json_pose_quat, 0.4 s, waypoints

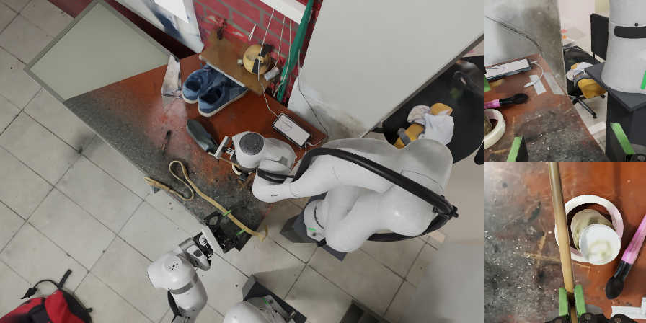R 342 -197 124, 0 0 -100, 20 -98 0, 8. L 265 -13 147, -33 -91 -24, -94 34 1, 77. Camera 215 40 1373, 13 -19 -97, -82 -58 1
{"right": {"position": [0.342, -0.197, 0.124], "rotation": [0.002, -0.995, -0.099, -0.001], "gripper": 0.008}, "left": {"position": [0.265, -0.013, 0.147], "rotation": [0.505, 0.455, -0.644, 0.352], "gripper": 0.077}}

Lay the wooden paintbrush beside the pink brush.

{"right": {"position": [0.317, -0.292, 0.118], "rotation": [0.001, -0.996, -0.084, 0.001], "gripper": 0.000}, "left": {"gripper": 0.076}}
